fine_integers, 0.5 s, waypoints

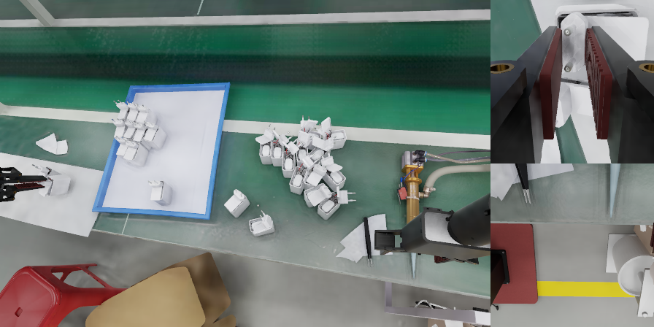R 446 -430 117, 0 3 -100, 0 -100 -3, 86. L 501 502 89, 43 -16 -89, -81 35 -46, 13. Camera 330 -252 765, 37 24 -90, 17 -97 -18
44628,-42960,11676,-31164,-6,-37,8560,50057,50250,8925,-15450,23405,-5498,1301

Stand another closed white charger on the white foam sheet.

44452,-42878,11598,-31160,9,-46,8560,53027,49351,8419,-16335,24871,-2845,0
